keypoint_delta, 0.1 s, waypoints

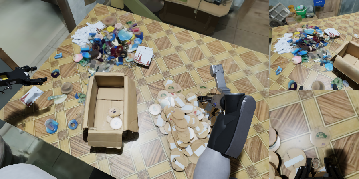R 330 744 366, 1 87 49, 100 -1 0, 31. L -380 577 389, 58 58 58, 71 -1 -70, 70. Camera 762, 0 88 48, 100 0 0

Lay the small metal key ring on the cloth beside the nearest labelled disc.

R500503501500501498492503498
